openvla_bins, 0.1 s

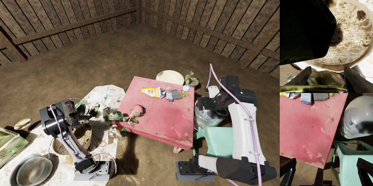R 374 68 666, 2 23 97, 100 -2 -1, 90. L -509 254 942, -26 62 74, 36 77 -53, 45. Camera 1220, -1 -63 -77

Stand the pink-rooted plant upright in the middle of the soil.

128 128 128 128 128 128 255 114 137 141 128 123 121 0
